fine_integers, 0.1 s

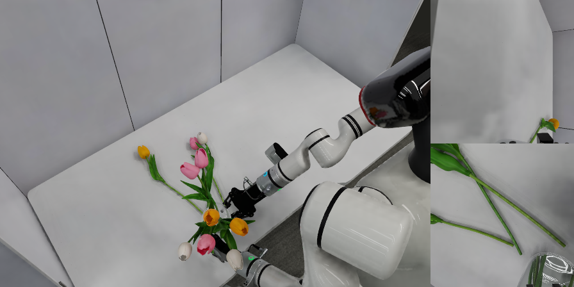R 285 162 88, 27 61 -75, -86 -20 -47, 25. L 264 260 69, 87 19 -46, 45 10 89, 0. Camera -53 465 1021, 47 -36 -80, -61 -79 0
28522,16217,8799,-19985,13680,1730,2466,26412,25979,6893,14001,17414,10625,0

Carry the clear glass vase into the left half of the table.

27461,18047,9700,-19814,13242,2116,2468,26920,23736,6822,14143,17060,10171,0
